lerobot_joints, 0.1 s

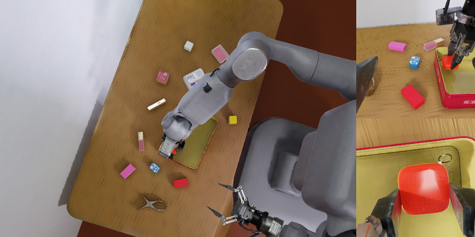R joints -151 -90 73 64 84 -31 -23, 504 81 37, 2 19 -98, 99 -13 -1, 46. L joints 126 -74 -34 -135 -8 -8 1, 301 209 224, 95 -16 -26, -17 -99 -2, 88. Camera 445 180 1448, 5 -16 -99, -95 -31 0
{"right_j1.pos": -150.6, "right_j2.pos": -90.3, "right_j3.pos": 72.5, "right_j4.pos": 63.6, "right_j5.pos": 84.3, "right_j6.pos": -31.4, "right_j7.pos": -22.6, "right_grip.pos": 52, "left_j1.pos": 126.0, "left_j2.pos": -74.1, "left_j3.pos": -34.5, "left_j4.pos": -134.8, "left_j5.pos": -8.3, "left_j6.pos": -8.3, "left_j7.pos": 1.2, "left_grip.pos": 100}

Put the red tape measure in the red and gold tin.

{"right_j1.pos": -151.9, "right_j2.pos": -90.8, "right_j3.pos": 72.2, "right_j4.pos": 62.3, "right_j5.pos": 83.8, "right_j6.pos": -30.8, "right_j7.pos": -22.5, "right_grip.pos": 40, "left_j1.pos": 126.0, "left_j2.pos": -74.1, "left_j3.pos": -34.5, "left_j4.pos": -134.8, "left_j5.pos": -8.3, "left_j6.pos": -8.3, "left_j7.pos": 1.2, "left_grip.pos": 100}
